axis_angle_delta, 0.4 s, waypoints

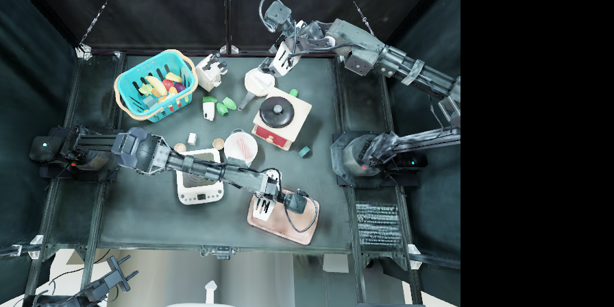R 218 -112 267, 33 54 -78, -85 52 0, 62. L -151 -146 32, -10 -26 -96, 94 -33 -1, 19. Camera -234 -28 876, 27 2 -96, 2 -100 -1

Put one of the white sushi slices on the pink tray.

right gripper: 6.2
left position: -0.1 -0.4 0.3; rotation: -0.91 0.28 0.30 1.6; gripper: 0.0
